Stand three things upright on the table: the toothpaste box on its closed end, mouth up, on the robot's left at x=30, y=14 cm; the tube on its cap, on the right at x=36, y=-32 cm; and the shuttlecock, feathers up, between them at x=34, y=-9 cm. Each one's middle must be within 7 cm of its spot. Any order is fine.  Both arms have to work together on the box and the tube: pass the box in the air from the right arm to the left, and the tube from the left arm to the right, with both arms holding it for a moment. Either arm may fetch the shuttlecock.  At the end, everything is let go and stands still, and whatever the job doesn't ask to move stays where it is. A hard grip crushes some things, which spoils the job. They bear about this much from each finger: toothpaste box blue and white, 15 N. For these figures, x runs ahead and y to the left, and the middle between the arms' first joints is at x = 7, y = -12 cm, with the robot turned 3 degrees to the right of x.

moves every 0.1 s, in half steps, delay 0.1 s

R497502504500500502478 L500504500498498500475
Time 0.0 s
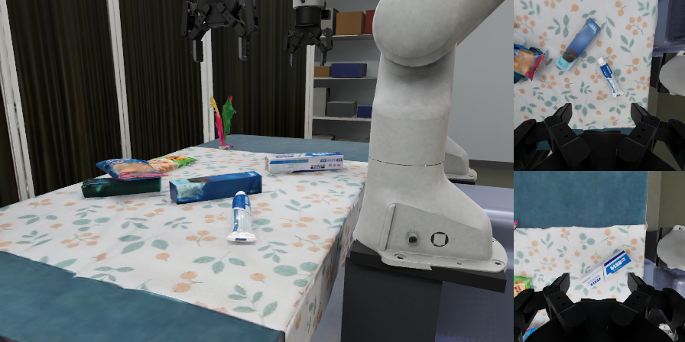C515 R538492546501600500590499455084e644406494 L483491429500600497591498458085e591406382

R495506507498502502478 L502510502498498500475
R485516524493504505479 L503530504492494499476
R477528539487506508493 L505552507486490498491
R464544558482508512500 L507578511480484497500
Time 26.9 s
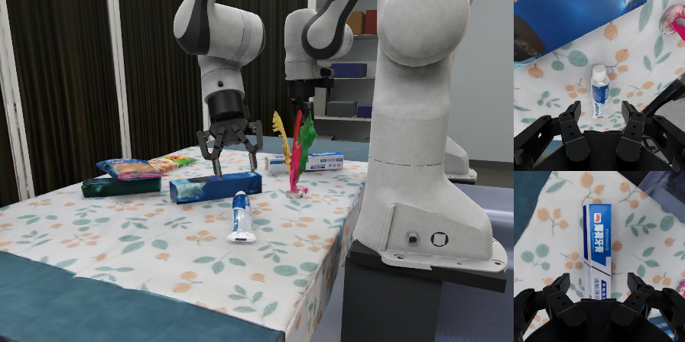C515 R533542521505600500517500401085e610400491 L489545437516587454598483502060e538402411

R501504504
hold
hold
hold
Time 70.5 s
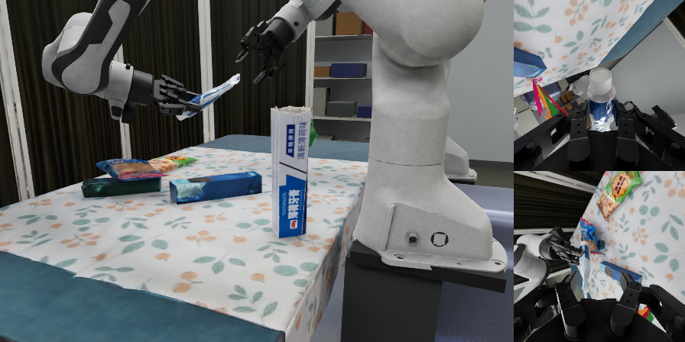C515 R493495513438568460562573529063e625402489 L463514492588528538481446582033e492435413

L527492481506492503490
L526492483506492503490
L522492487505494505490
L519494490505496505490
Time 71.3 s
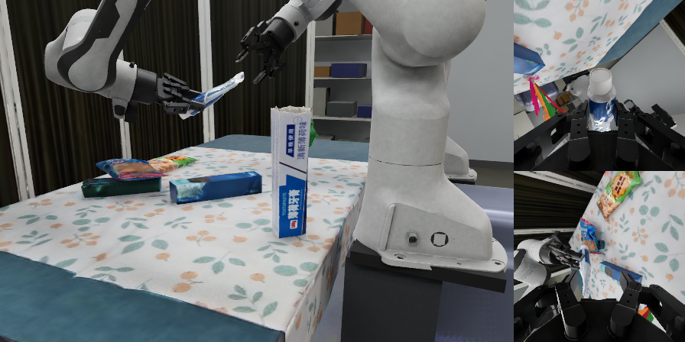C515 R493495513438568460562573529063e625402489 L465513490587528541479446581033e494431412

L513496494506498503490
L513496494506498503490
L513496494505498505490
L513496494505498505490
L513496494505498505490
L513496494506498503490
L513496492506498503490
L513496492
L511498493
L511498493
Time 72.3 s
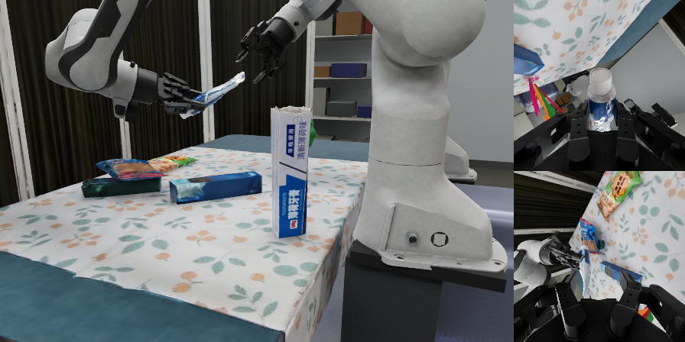C515 R493495513438568460562573529063e625402489 L466512490587528541479445581033e494431411

L511500495
L511500495
R501500496500498500500 L511498495
R499498492 L511498495
R499496474500490500500 L511498495
R500492456500482500500 L511498495
R500492427502472500500 L511498495
R498494411502466500500 L509498495
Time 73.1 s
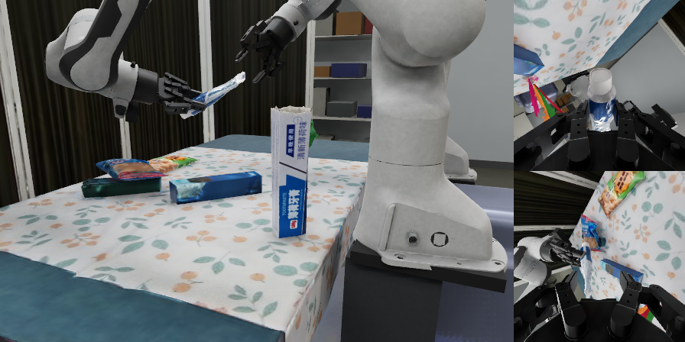C515 R493494507441568456560573533063e625402489 L466513490587528542479444580033e495430411

R498498427502472500500 L507498495
R491508428502474498500 L503498496
R487516434502476498500
R486520440502480498500
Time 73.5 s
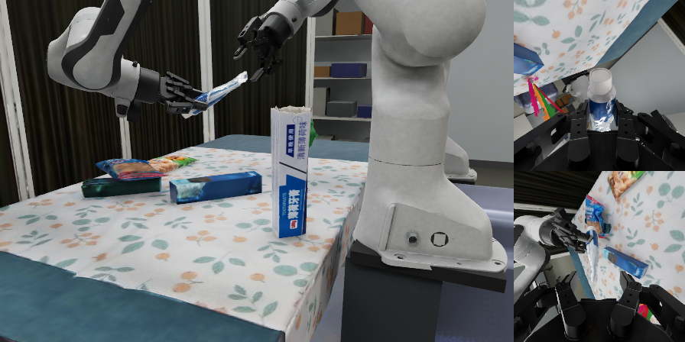C515 R492494496447568450556573540063e624401490 L467512489586528542479444580033e495429411

R483526449502484500500
R479528459502488500500
R478526469502492502500
R477524473
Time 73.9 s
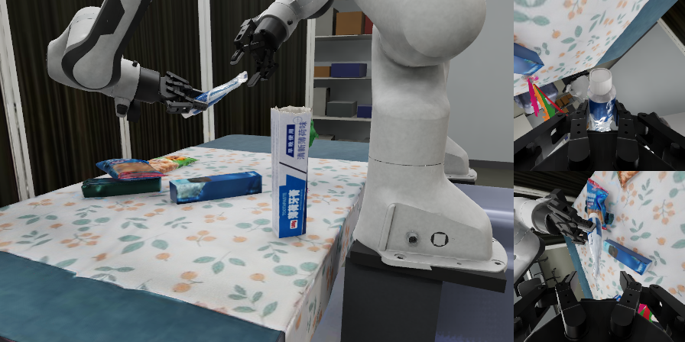C515 R490497491451569447554572544063e620400492 L467512489586528542479444580033e495429411

R481516479
R484514484
R486512486
R486512486
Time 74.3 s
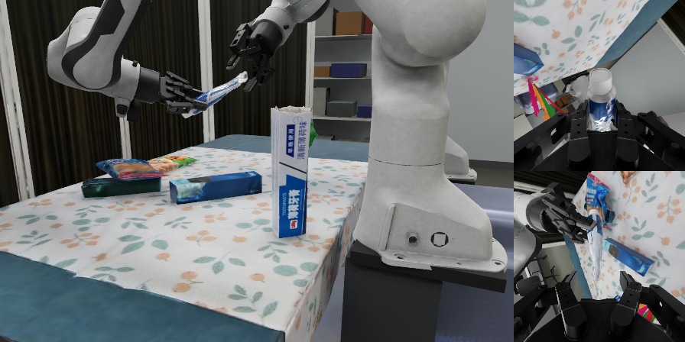C515 R488500489452569446554572544063e616399494 L467512489586528542479444580033e495429411

R484514486
R487510488
R487510488
R489508490
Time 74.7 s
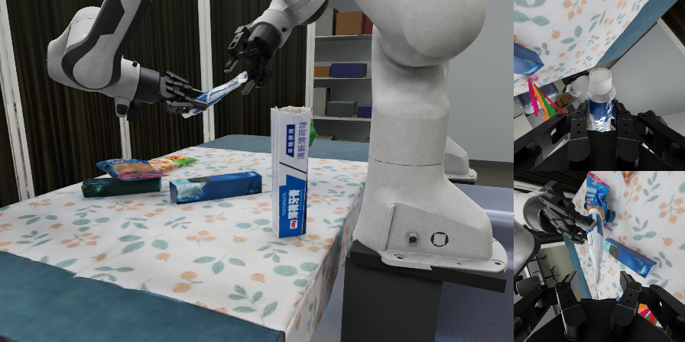C515 R487501487452569446554572544063e614399495 L467512489586528542479444580033e495429411

R491504493
R493502493
R495502495
R495500495
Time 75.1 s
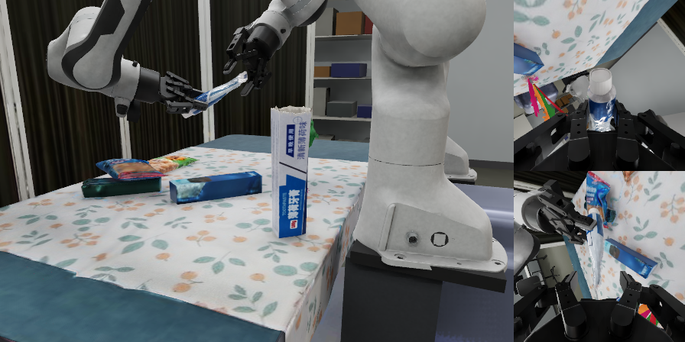C515 R486502487451569446554572544063e613399495 L467512489586528542479444580033e495429411

R495500495
R495500495
R497502496
R497502496
R497502496
R499502496
R499502496
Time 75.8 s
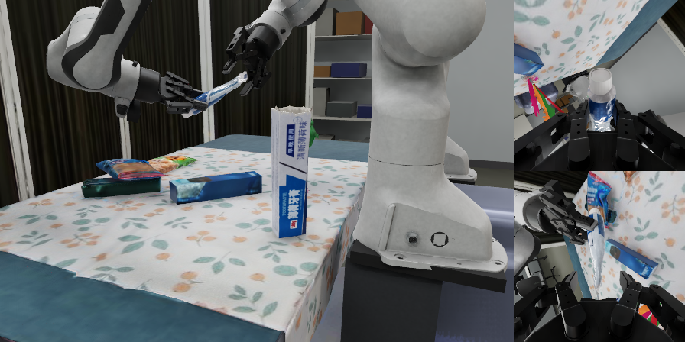C515 R486502487451569446553572544063e613399495 L467512489586528542479444580033e495429411

hold
hold
hold
hold
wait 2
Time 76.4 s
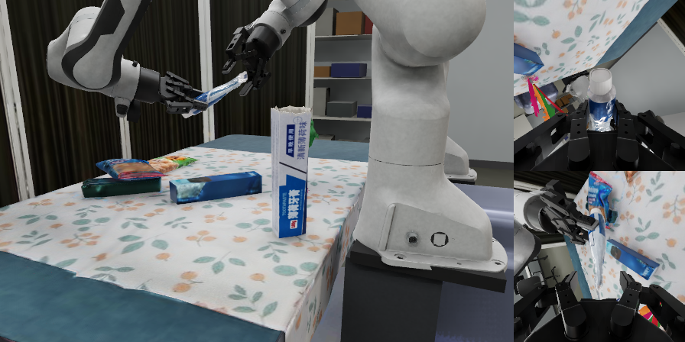C515 R486502486450568447553573544063e613399495 L467512489586528542479444580033e495429411

hold
hold
R500500502500500500460
R500500502500500500460
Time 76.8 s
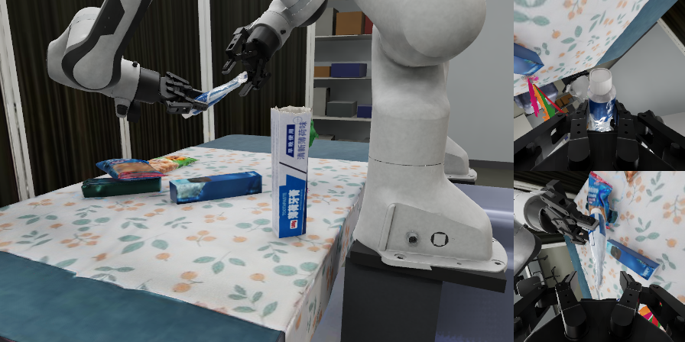C515 R486502486450568447553573544062e613399496 L467512489586528542479444580033e495429411

R500500502500500500460
R500500502500500500460
R500500502500500500466
R500500502500500500478
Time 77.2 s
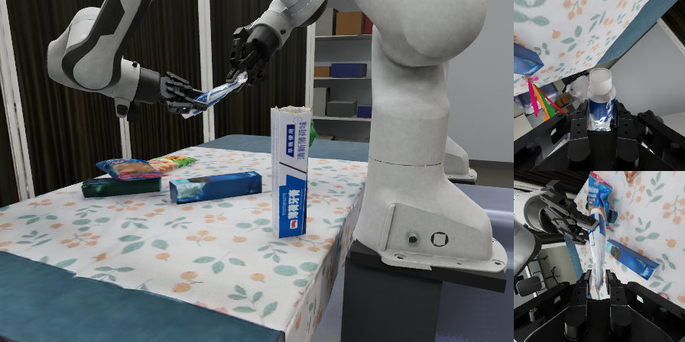C515 R486502486450568447553573544011e613399496 L467512489586528542479444580033e495429411

R500500500500500500488
R500500500500500500488
R500500500500500500488
hold
R500500500
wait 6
L500500500500500500540
L500500500500500500540
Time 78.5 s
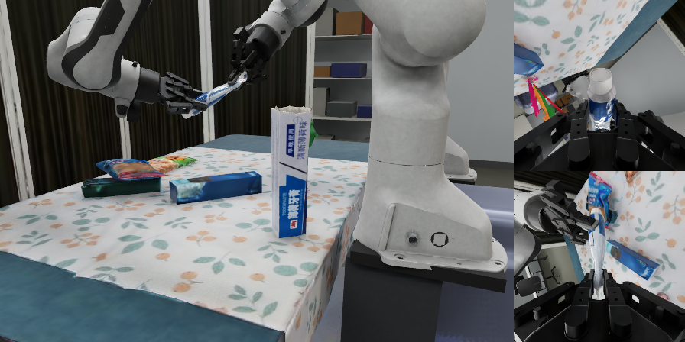C515 R486502486450568447553573544012e613399496 L467512489586528542479444580033e495429411

L500500500500500500540
R500498500 L500500500500500500540
L502502500500500500531
R500496502 L502502500498500500519
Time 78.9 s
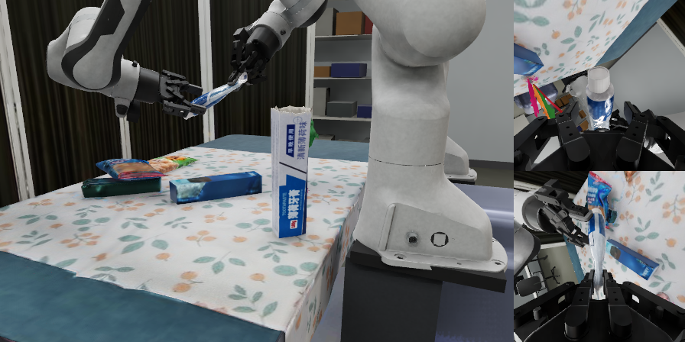C515 R486502486451569447553573544012e613399496 L467512489586528542479444580082e495429411

R500496502 L502502500498500500506
R500496502
R500496502
R500496502
R500496502
R500496502
R500496500
R500496500
R500496500 L498500498
R500496500 L493498495
R504496503500500498490 L478494487
R507498507499500496490 L460488479500500502500
R520502517498500488490 L444480464499504506500
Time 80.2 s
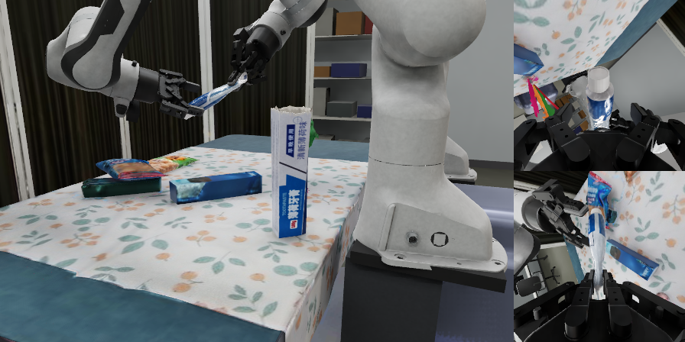C515 R486502487451569447553572544012e613399496 L464511489586529543479443579085e495429410

R535506527497500479490 L436474451501508508500
R557512542494500467490 L441474440502514516500
R575516554493502459490 L452476435503518523500
R567512543495502465490 L469484447504516519500
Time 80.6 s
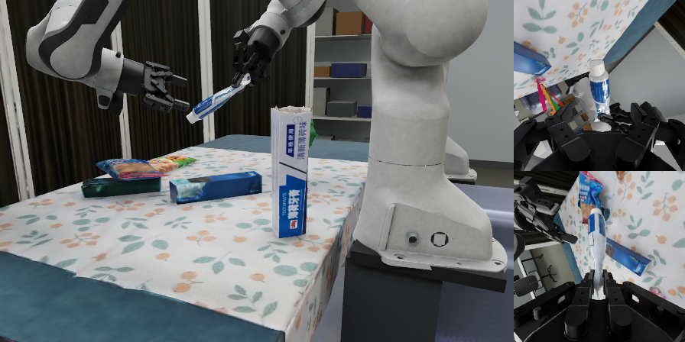C515 R491505492460573445561566544012e612399497 L456508482585534541486441580085e494430409

R575512546495504463490 L487486450505520523500
R583512545495502459490 L501486448504524529500
R579510541497502461490 L507484450504524529500
R584510548496504457490 L511478447504524533500
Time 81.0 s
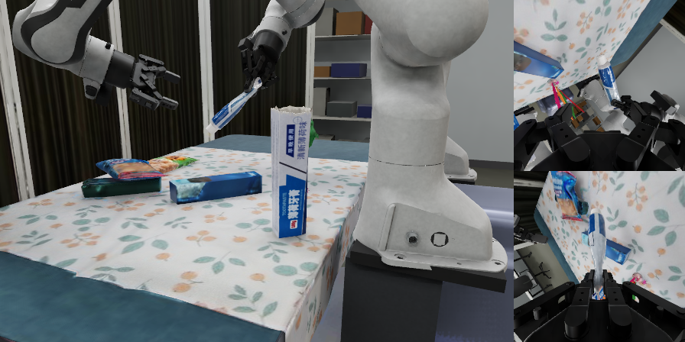C515 R499508499473577443571556542012e611398498 L454506478583542535499438578085e496428408

R588510552496504455490 L516476444505524535500
R579508545497504459490 L519482446504522533500
R578508549498504457490 L520486444503522535500
R580510549496502453490 L520488440505522539500
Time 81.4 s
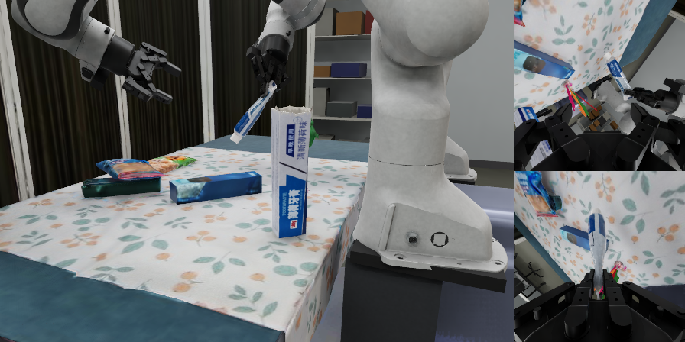C515 R509510505485580442579545541012e611398498 L455503473580552529513437576085e500423408

R571508544496502457490 L520492444503520535500
R570512548494504455490 L520490440503522535500
R572516552494502451490 L521488436503522537500
R564516547494502455490 L518492442504520533500
